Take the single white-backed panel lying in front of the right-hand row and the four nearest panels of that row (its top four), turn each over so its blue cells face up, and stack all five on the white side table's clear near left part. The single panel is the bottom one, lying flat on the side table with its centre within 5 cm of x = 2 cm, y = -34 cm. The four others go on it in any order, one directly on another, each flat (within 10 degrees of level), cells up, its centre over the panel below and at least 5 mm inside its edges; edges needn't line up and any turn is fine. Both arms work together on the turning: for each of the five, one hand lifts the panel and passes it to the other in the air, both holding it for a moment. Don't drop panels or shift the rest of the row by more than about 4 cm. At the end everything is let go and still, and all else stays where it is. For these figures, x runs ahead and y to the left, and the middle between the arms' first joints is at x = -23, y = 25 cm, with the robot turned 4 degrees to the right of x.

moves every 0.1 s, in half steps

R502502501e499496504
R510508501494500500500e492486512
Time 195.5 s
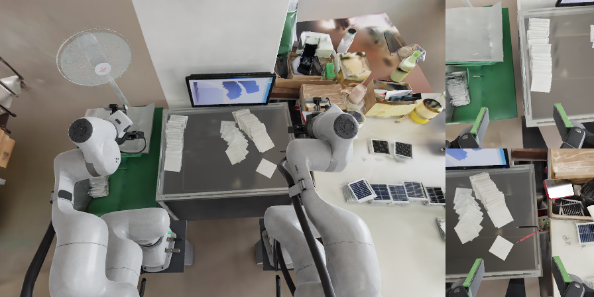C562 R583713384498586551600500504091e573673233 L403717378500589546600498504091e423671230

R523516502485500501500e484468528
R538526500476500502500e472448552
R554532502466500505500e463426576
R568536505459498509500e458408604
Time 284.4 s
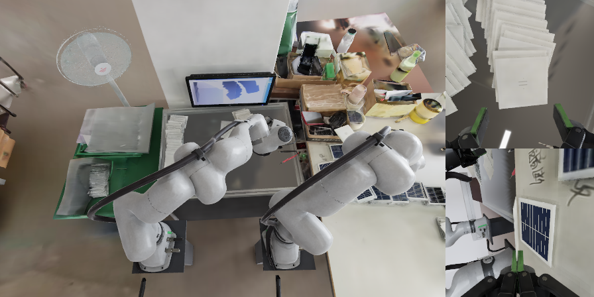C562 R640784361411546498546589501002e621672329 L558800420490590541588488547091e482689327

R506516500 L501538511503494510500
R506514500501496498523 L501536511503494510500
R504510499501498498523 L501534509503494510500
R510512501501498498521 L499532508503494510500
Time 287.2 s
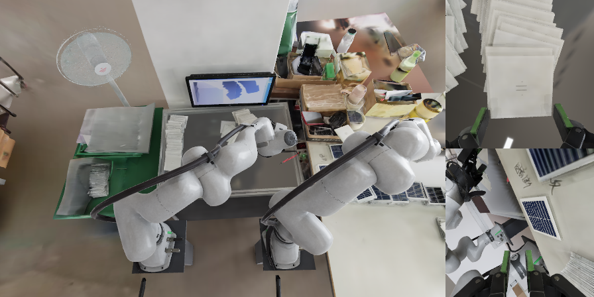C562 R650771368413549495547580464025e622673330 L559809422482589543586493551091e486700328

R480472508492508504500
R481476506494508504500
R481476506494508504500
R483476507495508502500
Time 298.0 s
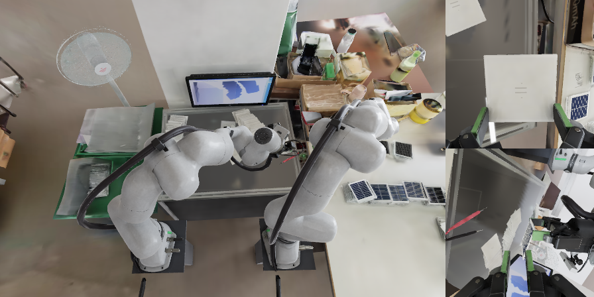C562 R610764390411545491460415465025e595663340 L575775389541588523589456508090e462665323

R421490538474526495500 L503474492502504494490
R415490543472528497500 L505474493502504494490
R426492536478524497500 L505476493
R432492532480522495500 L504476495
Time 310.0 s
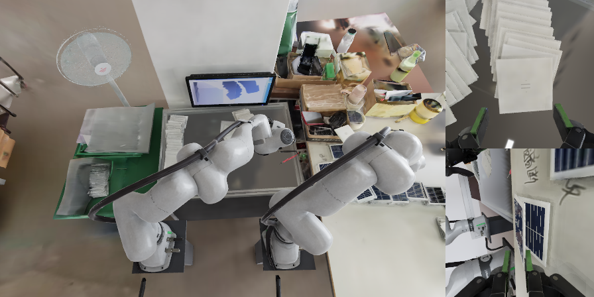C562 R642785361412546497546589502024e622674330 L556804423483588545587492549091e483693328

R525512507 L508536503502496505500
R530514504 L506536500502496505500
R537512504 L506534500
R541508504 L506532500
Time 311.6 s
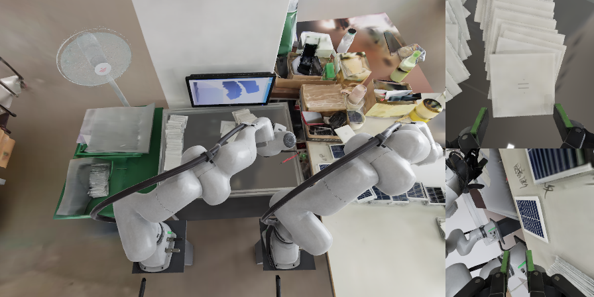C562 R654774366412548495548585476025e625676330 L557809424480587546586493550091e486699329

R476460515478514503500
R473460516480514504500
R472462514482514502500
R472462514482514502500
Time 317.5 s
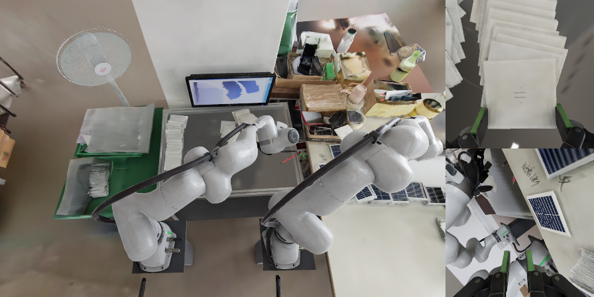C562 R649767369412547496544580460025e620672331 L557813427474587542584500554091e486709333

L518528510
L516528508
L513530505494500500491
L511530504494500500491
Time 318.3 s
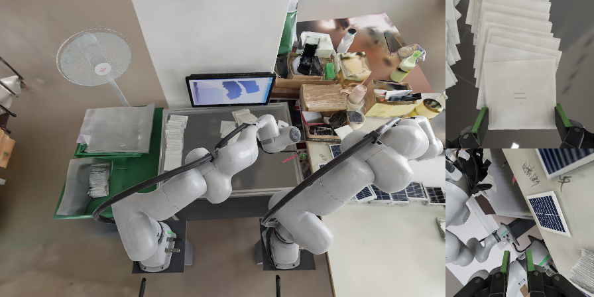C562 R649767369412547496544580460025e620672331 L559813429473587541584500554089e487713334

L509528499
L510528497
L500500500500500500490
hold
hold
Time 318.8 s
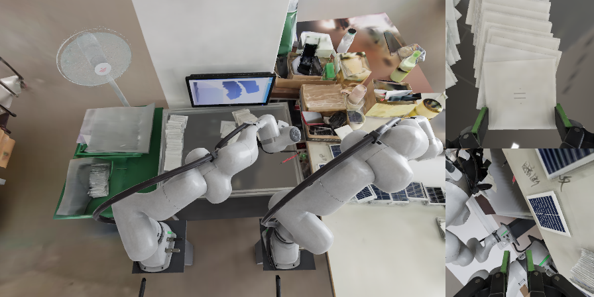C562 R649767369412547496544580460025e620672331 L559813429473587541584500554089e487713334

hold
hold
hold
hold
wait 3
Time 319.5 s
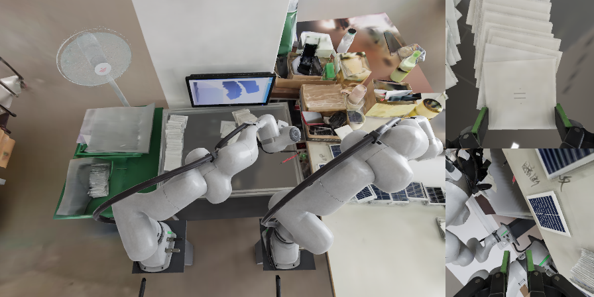C562 R649767369412547496544580460025e620672331 L559812429473587541584501555089e487713334

hold
R500500500465520498500 L503490499
R500500500427540498500 L503480499501502498490
R500500500396556496500 L507460492499506496490
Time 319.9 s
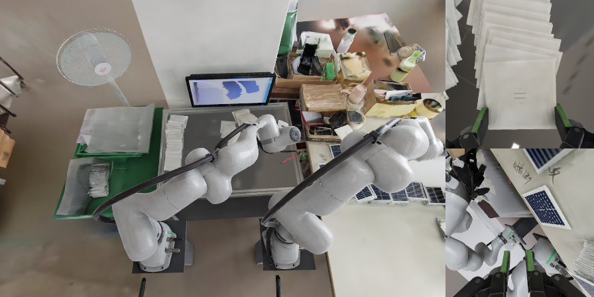C562 R649766368412546496539571441025e620672331 L559812429473587541584501554089e487712333

R499502504379564494500 L510440484499510491490
R499502510377566494500 L516420467498516487490
R497504516379566494500 L515408450497518484490
R497504516406552497500 L509420448496516488490
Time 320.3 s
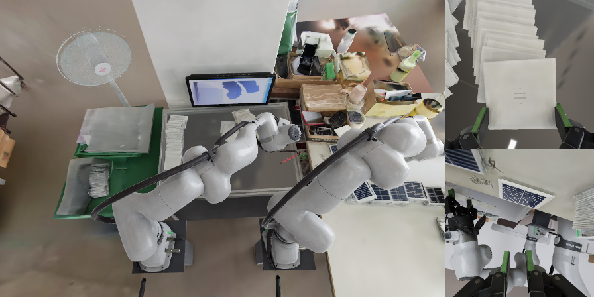C562 R649766367412547495517523404025e618673334 L562804427481588543587495549089e485703331

R497504514417548497500 L510426434494518487490
R500504513418548497500 L514432422494520485490
R502502513415548496500 L518434417495522484490
R502502513415550496500 L521432410496524482490
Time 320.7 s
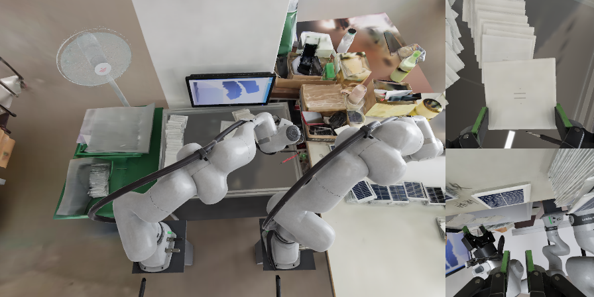C562 R649766367412547496498488401025e617673336 L565796420489590542590491543089e483692328

R501502515415548496500 L521430408496526482490
R501502515415548496500 L522430406496528480490
R501502515436536497500 L513444426499522485490
R477500530450530498500 L511446430499522485490
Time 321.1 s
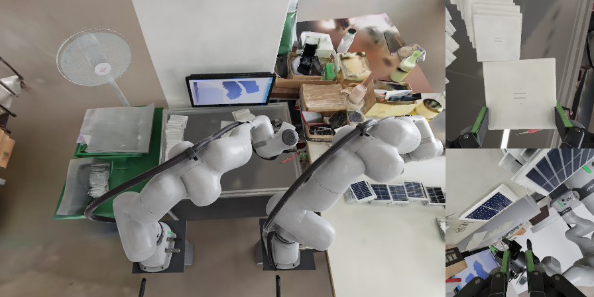C562 R649767367412546496477449417025e616674338 L570788407504592540593482532089e477679323

R451498544459524496500 L515448431499524485490
R426494555461524497500 L521444427498526480490
R433494547471518498500 L516452442499522485490
R425492546472520497500 L511452449499522485490
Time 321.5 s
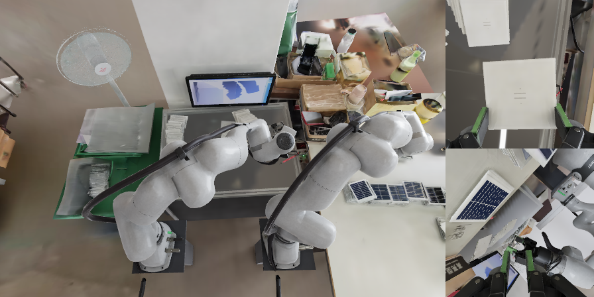C562 R641766373411545493473435429025e611673341 L573783398515591538594476523089e473673320

R423492545472524495500 L511454455498522482490
R415490549469528491500 L513452456498524480490
R429492539477524492500 L510460465497520484490
R425490540477524492500 L506462470496518486490
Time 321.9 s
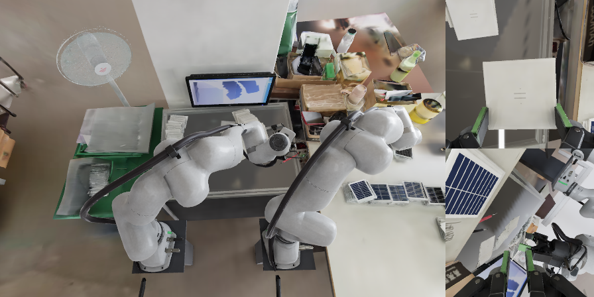C562 R631766379411545492468427440025e605670342 L575779393525590535594469514089e469669320

R422490543475526493500 L507462475496518486490
R412490548470528494500 L508462475497518484490
R429492539477524494500 L508466482498514487490
R425492540477524494500 L505470485499512489490
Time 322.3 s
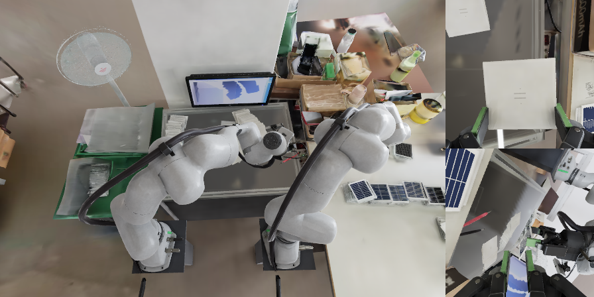C562 R622765384411545492464421451025e600666341 L575777391531589532593464509089e466667321

R422492543475526493500 L506470489499512489490
R413490548470528494500 L508472490499512489490
R429490539477524494500 L507474492499508491490
R427490540477524494500 L505476493500506494490
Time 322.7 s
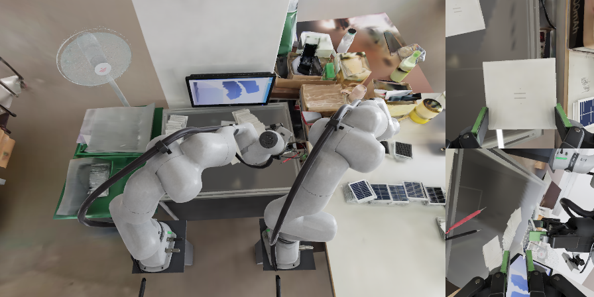C562 R611764390411546492459416465025e594663340 L575776391536589530592461505089e464666322

R424490542474526495500 L506476494501504496490
R419490546472526497500 L506478494
R430492537476524496500 L508478494
R435492535479522495500 L506482496
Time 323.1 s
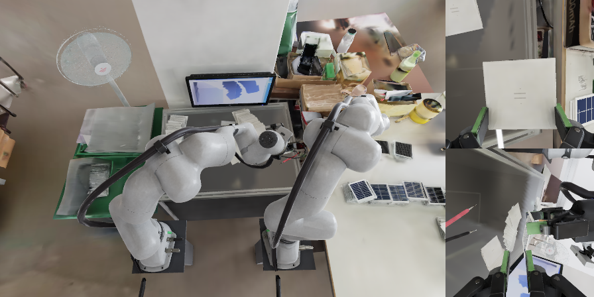C562 R601763395411546492457413479025e590661339 L576774390537588530592460504089e463665322

R443492531482520496500 L503488499
R447492530484520497500 L500494500
R454492529486520497500
R460494524486518497500
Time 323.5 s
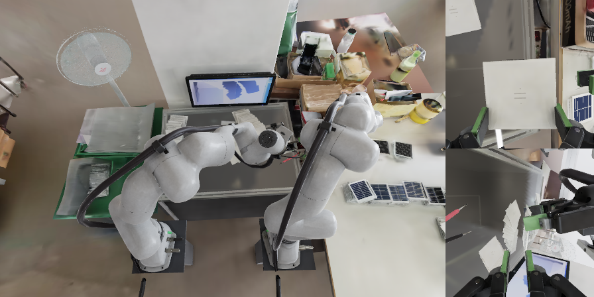C562 R595762398412546492455412487025e588659338 L576773390538588530591460503089e462665322

R465496522489516496500
R468496521491516497500
R470496519492516497500
R470494519492516497500
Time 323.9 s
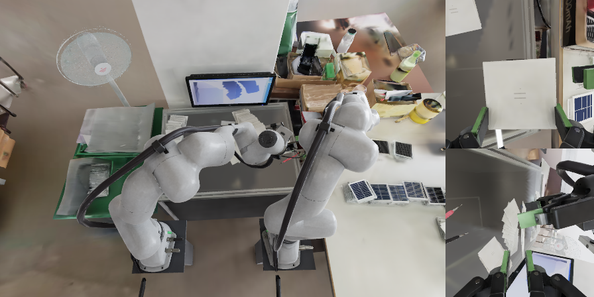C562 R592762400412546493454411492025e586659337 L576773390538588530591460503089e462665322

R470494519492514497500
R475496517494514498500
R480496514496512499500
R485498512499512497500
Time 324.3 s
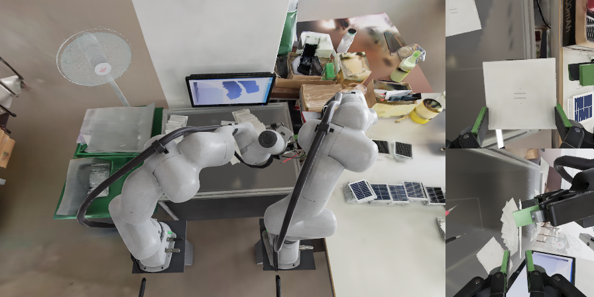C562 R590762401412546492454411495025e586659337 L576773390538588530592460503089e462665322

R488498511499512497500
R488498511499512497500
R488496511499512497500
R489496507498510499500
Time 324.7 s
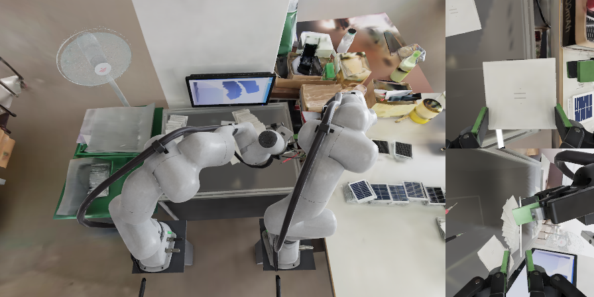C562 R589762402412547495453412496025e586658336 L576773390538588530592460503089e462665322

R490494503
R496496501
hold
hold
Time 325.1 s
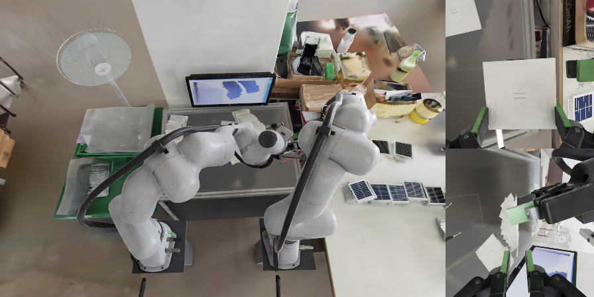C562 R588761402412547497453412498025e585657334 L576773390538588530592460503089e462665322

R504504501
R504504501
R504504501
R504504501
R504504501
R504504501
R504504501
R504504501
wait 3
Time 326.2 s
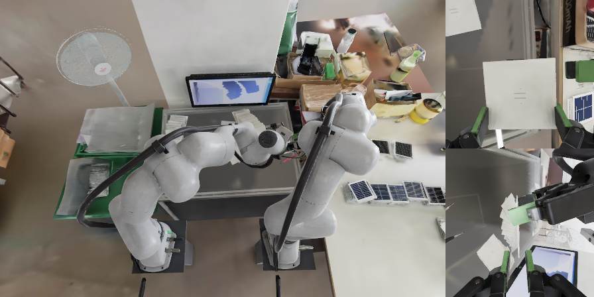C562 R588762402412547497453412499025e585657334 L576773390538588530592460503089e462665322

hold
hold
hold
hold
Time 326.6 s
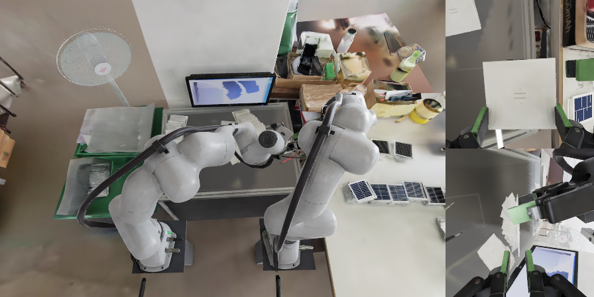C562 R588762402412547497453412499025e585657335 L576773390538588530591460503089e462665322

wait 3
R489502496
R479506495
R464512494
R454518493
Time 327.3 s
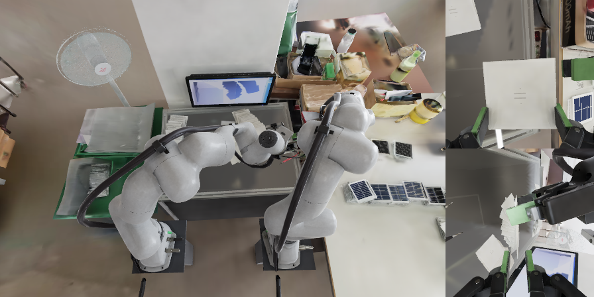C562 R586762402412547496453412498025e584657335 L576773390538588530591460503089e463665322

R450524491500500500500
R448528491
R461522491
R473514493
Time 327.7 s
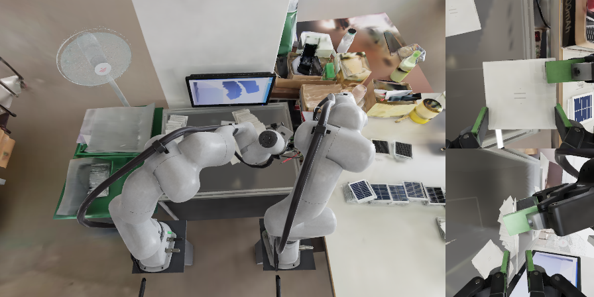C562 R581765402412546494454411499025e583657335 L576773390538588530591460503089e463665322

R486506493503502499475
R491502495503504499475
R491502495503504499478
R491500495503502499488
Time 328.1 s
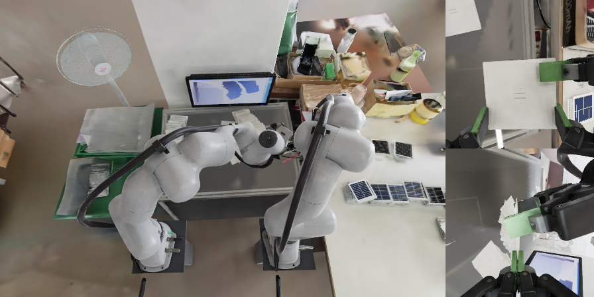C562 R580766402412547495453412499003e582657335 L576773390538588530592460503089e463665322

R493498495
R493494495
R494494494
R496494494
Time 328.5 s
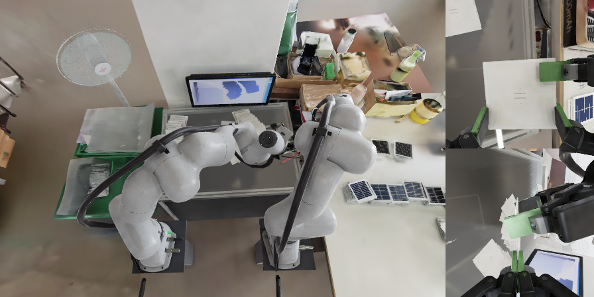C562 R580767402412548497452412498002e583656334 L576773390537588530592460503089e463665322

R496494494 L500498500501500498514
R494494494 L500496500
R493496495 L500496500
R494496494 L498494499
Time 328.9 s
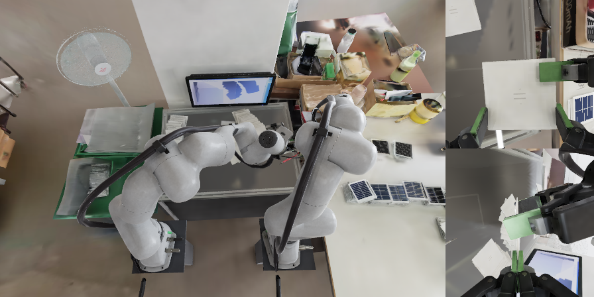C562 R579766402412548497452412498002e583656333 L576773390537588530592460503091e463665322

R496498494 L497486497
R498500495 L494480492
R498500493 L489470490
R500502494 L484460486
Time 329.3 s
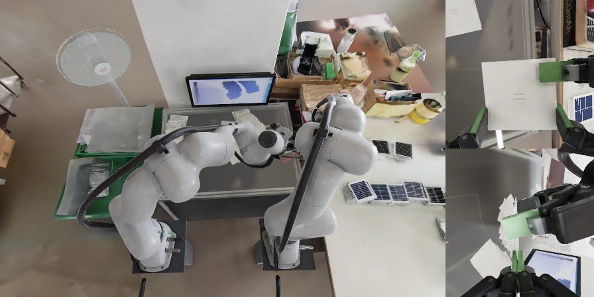C562 R579765402412547497453412497002e583656333 L576773390537588530592460503091e462665322

R526492492508492501498 L476448483
R554484491521486501498 L469436481
R583480486532482498498 L459426477
R605476485539480499498 L444426472
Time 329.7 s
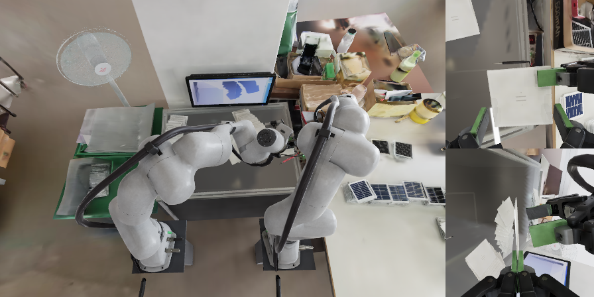C562 R583763399411545496456412486002e584655332 L575764389540586532590457502091e459661319

R596480493533484497498 L440448471494500504500
R599482490531484496498 L430456470494502506500
R601486484531482496498 L426456470494502506500
R599490483531482496498 L428460471495502507500
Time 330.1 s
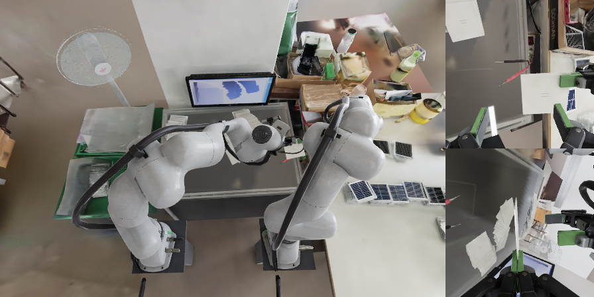C562 R592759395411545497458415470002e588655331 L571757388540586532590456504091e453657316

R605494477531482496498 L424456469495504507500
R611500473531482496498 L423454467495504507500
R612504469531482496498 L423454467495504507500
R614510465531482496498 L424456468497504508500
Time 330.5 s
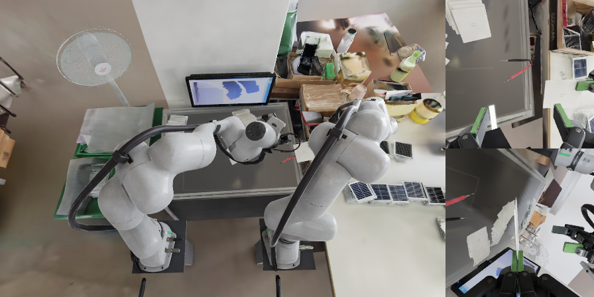C562 R605756389411546498461422450002e592656330 L564749387540586532590456504091e446652310

R615512461528480497498 L426460468497504508500
R616514459528480497498 L428464469495504507500
R591514474520484496498 L440478471495504507500
R592516473520484496498 L453492475495504507500
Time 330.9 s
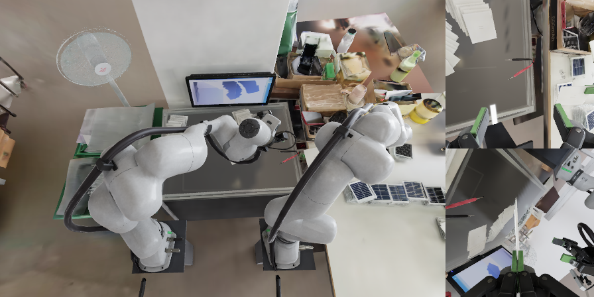C562 R616756382411545498466431437002e597658331 L558742385540586532590457504091e440649306

R594518467523482495498 L464502477495504507500
R604520457527480496498 L471508479495504507500
R587518469518486496498 L474510483495504507500
R590520466518486496498 L476508483495504507500
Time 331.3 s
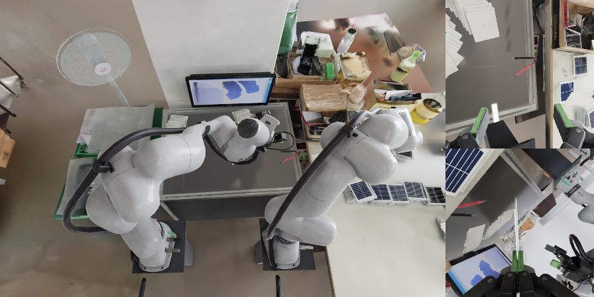C562 R625757376411546499470440426002e601660332 L556743384539587531591458504091e439649304

R591522462520484496498 L479504486498502506500
R595524459523480495498 L486500491
R601528452527480496498 L491498495
R605534447528480497498
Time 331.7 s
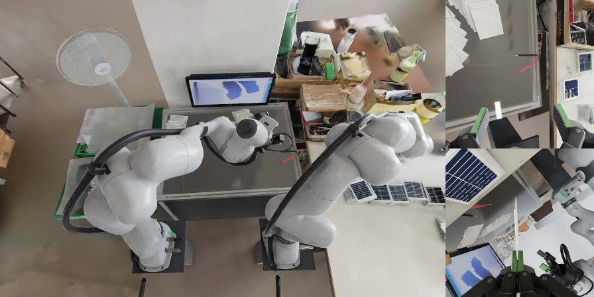C562 R635759369411546499475451416002e606663332 L553743382538588530591460503091e437648303

R593532456524482498498
R570526474555464500498
R549520492587446498498 L504502501
R535514502614430499498 L504502501
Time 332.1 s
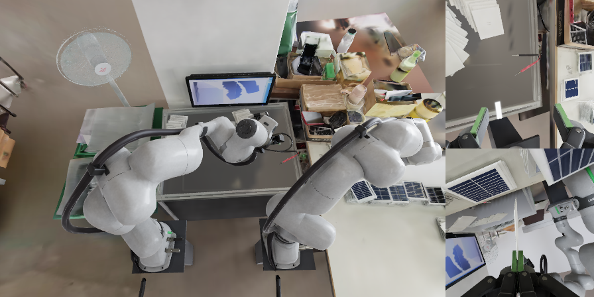C562 R641761363411546500487474404002e611666332 L553743382537588530592460503091e437648303

R530512506627426499498 L504502501
R530510504633424500498 L504502501
R531508502636426498498 L504502501
R531508502639426497498 L504502501
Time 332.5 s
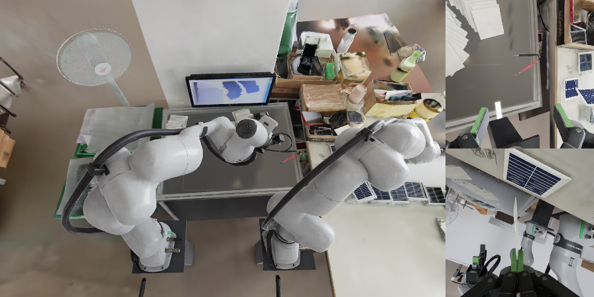C562 R641762364410544497526548416002e613666330 L553743382537588530592460503091e437648303

R531508502640428498498 L504502501
R530534500614442495498 L504502501
R529562495587456494498 L504502501
R526590492565466495498 L503502503
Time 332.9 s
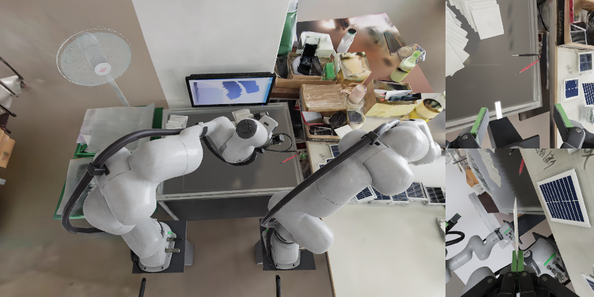C562 R642764363411545498543583465002e616666327 L553743382537588530592460503091e437648303

R521608488556470496498 L503502503
R518612489552472497498 L503500503
R518606489551472499498 L503500503
R519586494535480497498 L503498503
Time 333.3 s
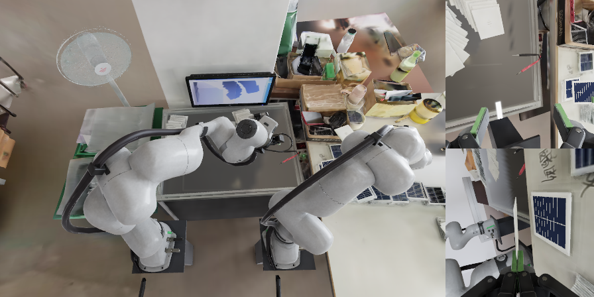C562 R641776362411545497545589495002e619670328 L553743382537588530592460503091e437648303

R520570496520488496498 L503498503
R522552499510494495498 L503498503
R522542499506496494498 L503498503
R522534499503498492498 L504498501
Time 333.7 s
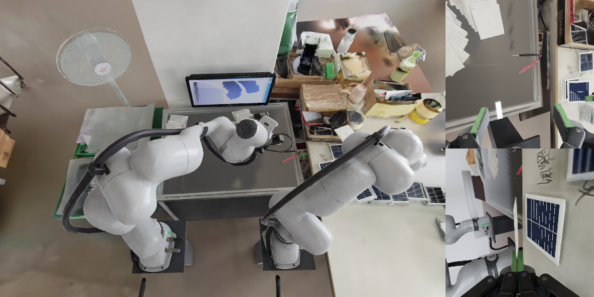C562 R641781362410544497544590502002e621672329 L553743382537588530592460503091e437648303

R522532499502500494498 L504498501
R522530497
R522528497
R522528499
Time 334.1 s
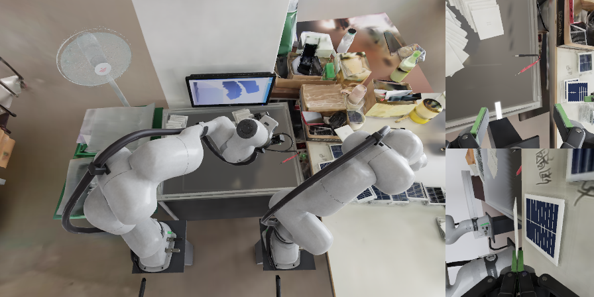C562 R641781362411545497545589502002e621672329 L554743383537588530592460503091e437648303

R522528499
R520524498499500496523
R515518499499500497523
R513508500501498498521
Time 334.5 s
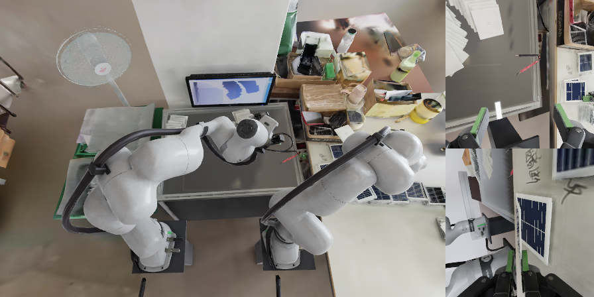C562 R643784361411546498546589502018e622673330 L554743382537588530592460503091e437648303

R512502502501498498511
R508498503
R504496501
hold
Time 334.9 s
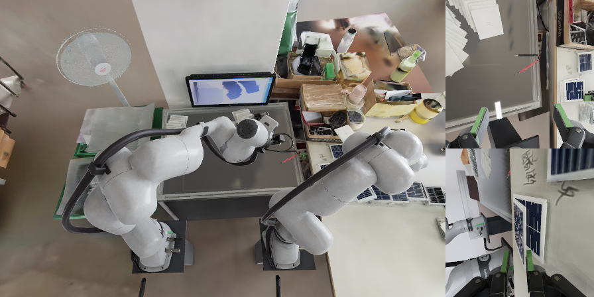C562 R644785362412547497547588503025e622674330 L554743382537588530592460503091e437648303

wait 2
R496498499
hold
R496498499
hold
R503502499
R506506500
R515510499
R525514500
R535512502
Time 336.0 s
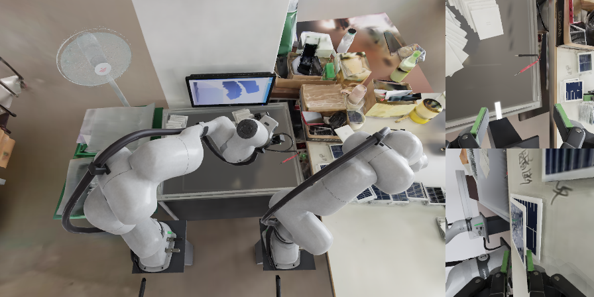C562 R645786362412548497547588503025e623675330 L554743382538588530591460503091e437648303

R542510502
R549504500
R555500500
R554472504
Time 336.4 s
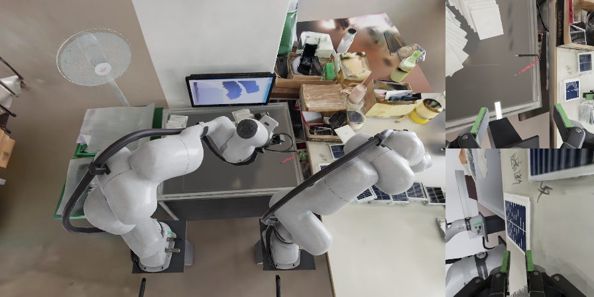C562 R651786362412548497548588503025e626678331 L554743382538588530591460503091e437648303

R550444509
R537450509
R518442517
R499442521
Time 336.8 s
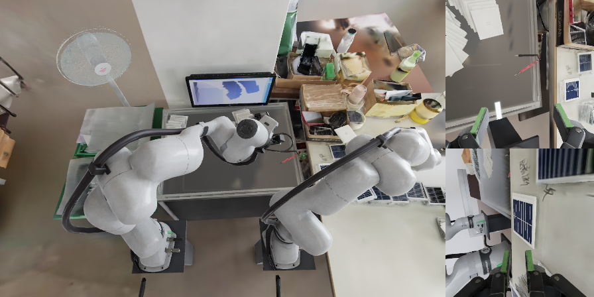C562 R656780363412547497547588505025e627679331 L554743382538588530591460503091e437648303

R488440523
R483440524
R484452522
R482460521
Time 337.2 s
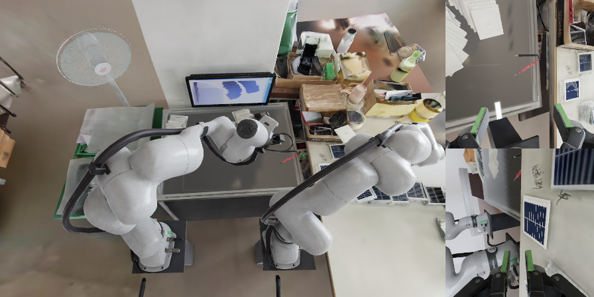C562 R655773365412547496547588505025e625677330 L554743382538588530591460503091e437648303

R481466519
R477470517497506501500
R477472517497506501500
R475472517497506501500
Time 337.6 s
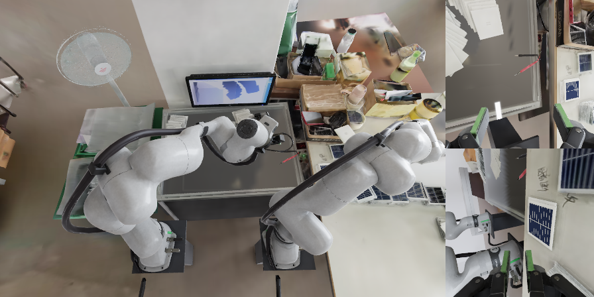C562 R654770366412547495547588504025e624675330 L554743382538588530591460503091e437648303

R475472517497506501500
R473472516497506501500
R476476515499508502500
R476480513500508500500
